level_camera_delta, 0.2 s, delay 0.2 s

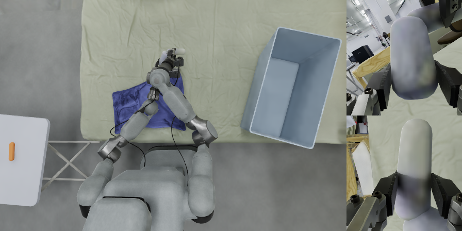R -114 1078 420, 14 71 69, -3 70 -72, 39. L -191 1116 384, 27 -8 96, 88 44 -21, 47. Camera 1820, -11 99 4, 99 11 0

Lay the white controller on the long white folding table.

R500500500500500500536 L502499499500500500454
